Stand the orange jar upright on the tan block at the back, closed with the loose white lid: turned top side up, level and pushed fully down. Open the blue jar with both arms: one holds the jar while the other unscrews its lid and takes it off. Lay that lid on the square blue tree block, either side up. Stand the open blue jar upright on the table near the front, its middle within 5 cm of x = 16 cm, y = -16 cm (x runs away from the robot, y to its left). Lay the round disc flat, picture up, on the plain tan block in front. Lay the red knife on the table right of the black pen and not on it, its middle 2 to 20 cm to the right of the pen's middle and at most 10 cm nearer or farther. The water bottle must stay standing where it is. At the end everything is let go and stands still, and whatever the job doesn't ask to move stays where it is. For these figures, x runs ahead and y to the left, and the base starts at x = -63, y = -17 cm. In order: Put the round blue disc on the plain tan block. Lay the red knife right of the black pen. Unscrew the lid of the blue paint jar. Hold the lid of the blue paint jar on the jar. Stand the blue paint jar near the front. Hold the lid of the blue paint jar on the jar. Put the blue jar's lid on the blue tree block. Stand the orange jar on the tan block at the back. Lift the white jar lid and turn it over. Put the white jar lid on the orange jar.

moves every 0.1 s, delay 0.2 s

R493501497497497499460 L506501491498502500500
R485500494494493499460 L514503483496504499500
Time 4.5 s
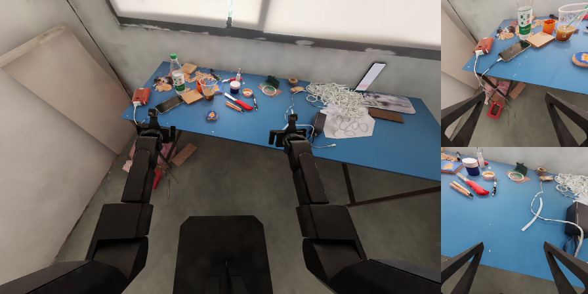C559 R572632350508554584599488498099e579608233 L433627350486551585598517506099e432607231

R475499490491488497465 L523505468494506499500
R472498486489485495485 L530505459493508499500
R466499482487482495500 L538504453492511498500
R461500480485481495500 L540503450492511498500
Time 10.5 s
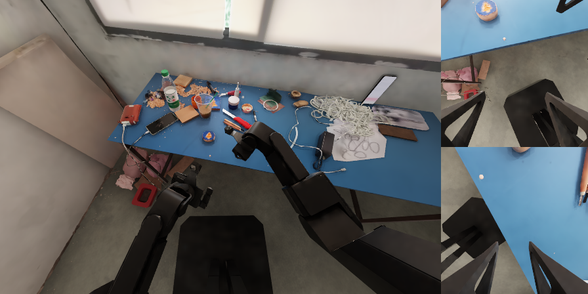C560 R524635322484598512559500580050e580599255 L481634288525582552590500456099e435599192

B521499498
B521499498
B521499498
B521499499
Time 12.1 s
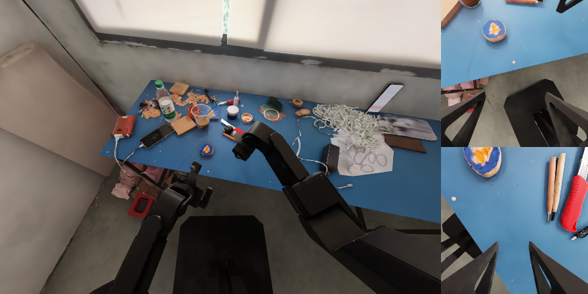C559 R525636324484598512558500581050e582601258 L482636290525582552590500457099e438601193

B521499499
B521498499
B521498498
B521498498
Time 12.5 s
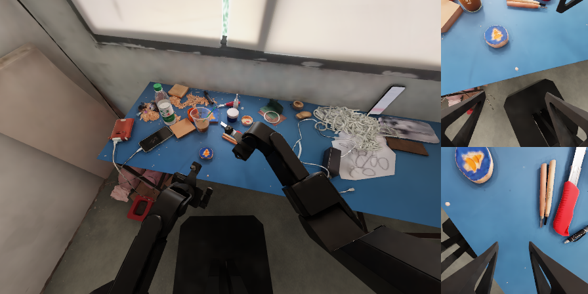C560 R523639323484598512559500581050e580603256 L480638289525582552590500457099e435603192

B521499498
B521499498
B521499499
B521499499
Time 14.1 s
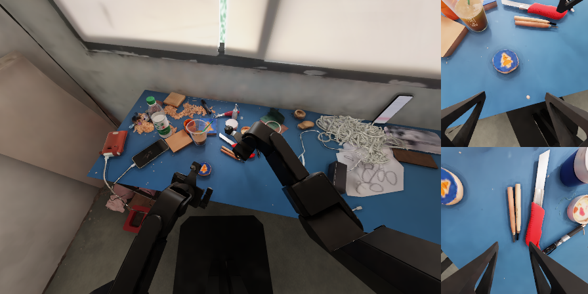C560 R524639323484598512560500580050e580603255 L481638289525582552590500456099e435603193

B521499498
B521499498
B521499498
B521499498
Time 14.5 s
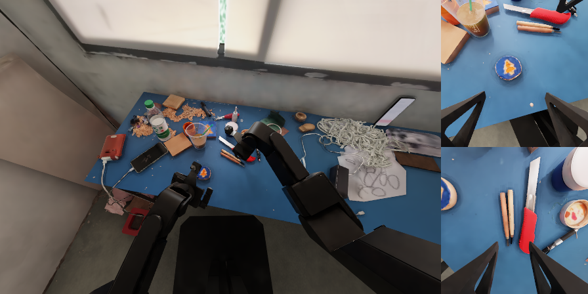C560 R525636322484598512560500580050e582600255 L482635288525582552590500456099e436600192

B521499499
B521498499
B521498499
B521498498
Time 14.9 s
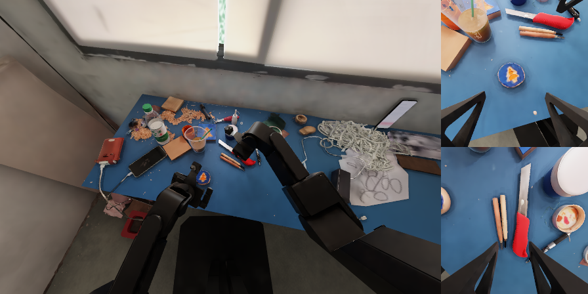C560 R522638323484598512559500581050e579602256 L479637288525582552590500457099e435602192

B516499499
B511499499
B506499499
hold
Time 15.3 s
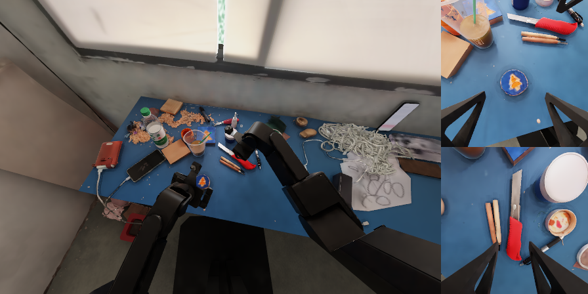C559 R521638320484598512560500580050e577603252 L478638286526582552589500455099e432603190

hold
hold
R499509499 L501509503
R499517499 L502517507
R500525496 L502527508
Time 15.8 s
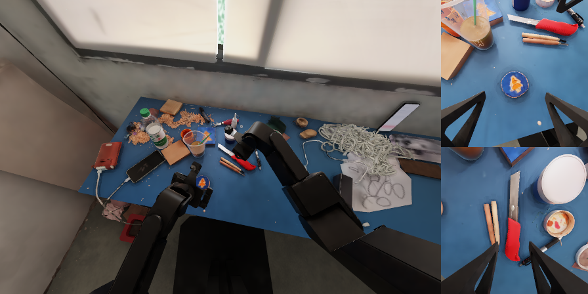C559 R518637319483598513560500580050e575601251 L476636286526581552589500455099e430601190

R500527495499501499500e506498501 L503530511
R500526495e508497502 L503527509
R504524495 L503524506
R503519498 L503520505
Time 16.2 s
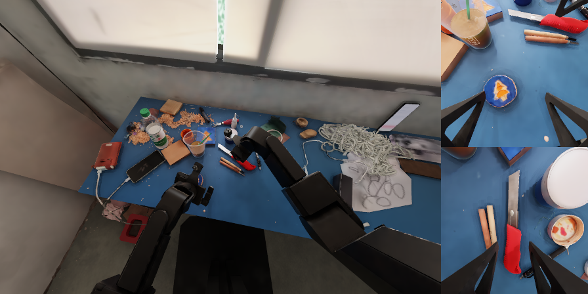C559 R518645319483598513561500580050e576601252 L477645289526581552590500456099e430603193

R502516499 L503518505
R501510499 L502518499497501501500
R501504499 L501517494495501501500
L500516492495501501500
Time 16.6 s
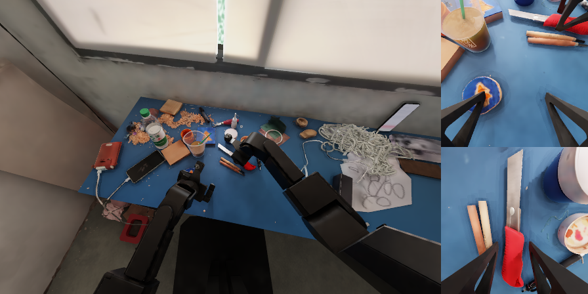C559 R519651319483598512561500579050e577600252 L478647293527579555590501456099e431604195

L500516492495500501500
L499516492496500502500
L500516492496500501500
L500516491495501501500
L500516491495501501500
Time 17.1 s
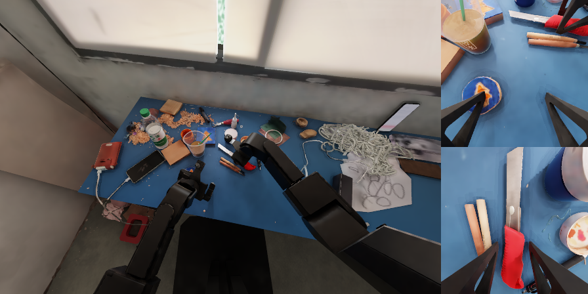C559 R519651319484598512561500579050e577600252 L478647293526579555590501456099e431604196

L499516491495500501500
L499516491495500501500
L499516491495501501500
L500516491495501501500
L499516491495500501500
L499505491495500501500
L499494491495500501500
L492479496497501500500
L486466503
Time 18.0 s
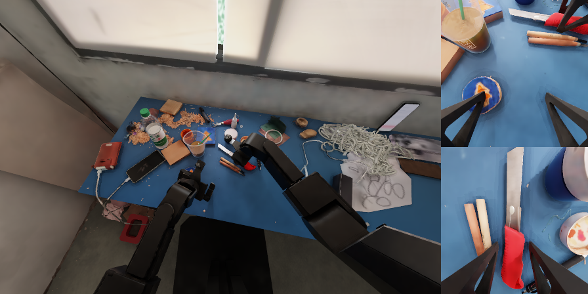C559 R519651319484598512561500579050e577600252 L477647292525581553590501455099e431604196

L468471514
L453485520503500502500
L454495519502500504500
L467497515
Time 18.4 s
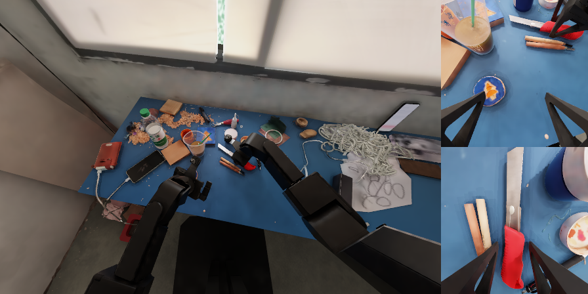C559 R519651319484598512561500579050e577600252 L473639292529582549589497454099e428603197

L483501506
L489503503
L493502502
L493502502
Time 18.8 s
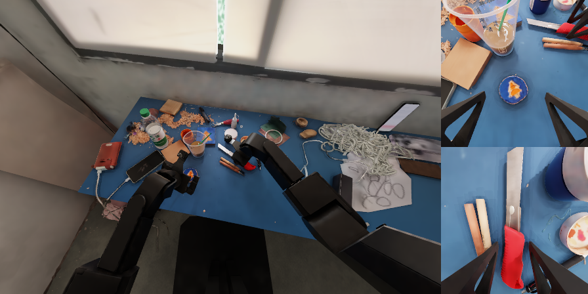C559 R519651319484598512561500579050e577600252 L464637297527582551589499454099e421602199

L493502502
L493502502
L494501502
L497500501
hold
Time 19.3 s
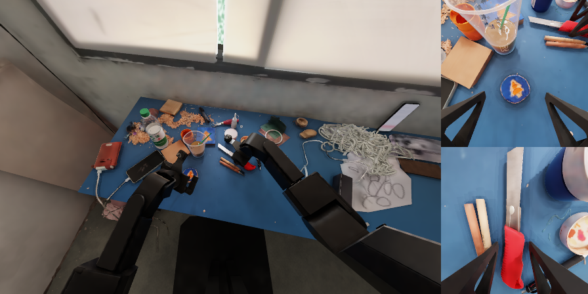C559 R519651319484598512561500579050e577600252 L463638297527582551589500454099e420601200

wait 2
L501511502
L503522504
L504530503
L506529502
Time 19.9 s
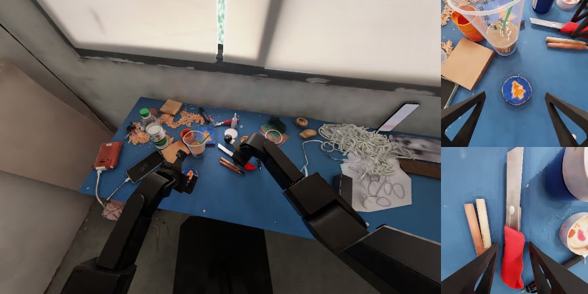C559 R519651319484598512561500579050e577600252 L462641298527581552589500455099e420601201

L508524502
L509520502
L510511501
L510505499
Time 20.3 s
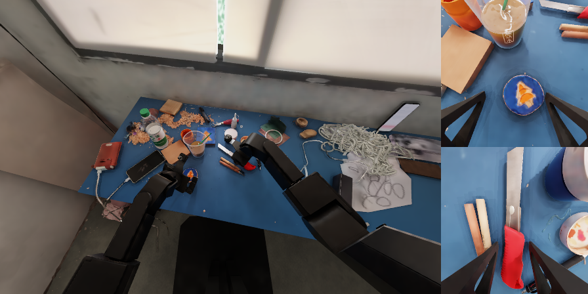C559 R519651319484598512561500579050e577600252 L461650300525582552589501455099e420602203

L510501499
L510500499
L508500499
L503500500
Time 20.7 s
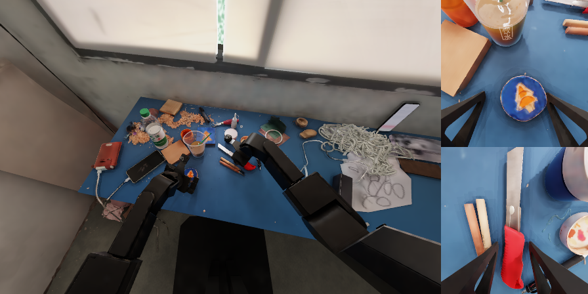C559 R519651319484598512561500579050e577600252 L462651300526582551589500454099e421602203

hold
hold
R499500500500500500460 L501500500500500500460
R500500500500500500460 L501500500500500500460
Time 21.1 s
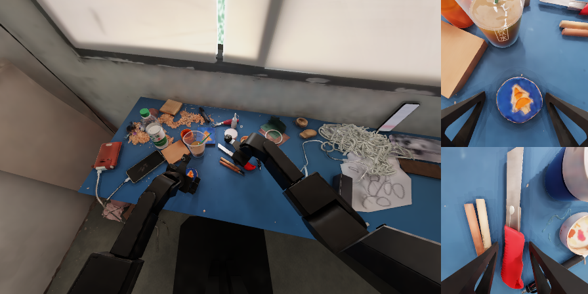C559 R519651319484598512561500579050e577600252 L463651300526582551589500454099e421603203

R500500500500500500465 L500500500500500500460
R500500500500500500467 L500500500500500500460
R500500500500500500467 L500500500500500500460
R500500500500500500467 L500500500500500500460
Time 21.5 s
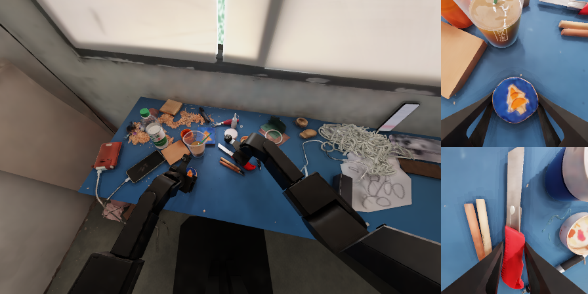C559 R519651319484598512561500579034e577600252 L463651300526582551589500454067e421603203

R500489500 L500492500
R500479500 L500485500
R508470492501505502490 L497475506501498499490
R519467484502511502490 L494466512502497498490
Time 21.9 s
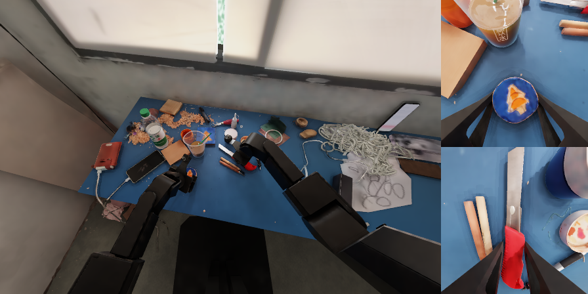C559 R519649318486598511560500580034e578600250 L463651299525584549589501454067e421603204

R537482467501517501490e531502457 L484471527503494499490
R546499454500521501490e536500444 L474478541504491499490
R557504461500522499490 L469488545503489499490
R558502471500524500490 L466497542500489500490
